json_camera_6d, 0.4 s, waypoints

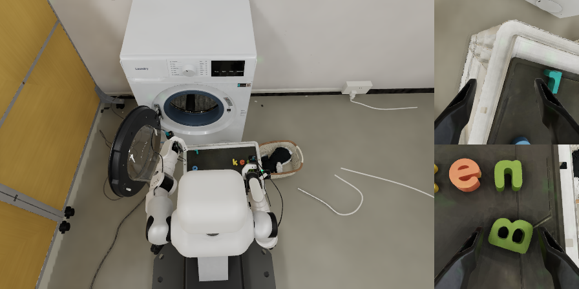R 165 127 1197, 1 -20 98, 100 -6 -2, 40. L -176 27 1210, 13 2 99, 89 -44 -11, 40. Camera 1608, 1 -46 -89
{"right": {"position": [0.165, 0.127, 1.197], "rotation": [-0.066, -0.979, -0.195, 0.998, -0.063, -0.019], "gripper": 0.040}, "left": {"position": [-0.176, 0.027, 1.210], "rotation": [-0.435, -0.898, 0.069, 0.892, -0.440, -0.106], "gripper": 0.040}}

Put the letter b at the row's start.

{"right": {"position": [0.169, 0.125, 1.194], "rotation": [-0.463, -0.878, -0.118, 0.866, -0.477, 0.148], "gripper": 0.040}, "left": {"position": [-0.176, 0.027, 1.210], "rotation": [-0.436, -0.897, 0.071, 0.891, -0.441, -0.107], "gripper": 0.040}}
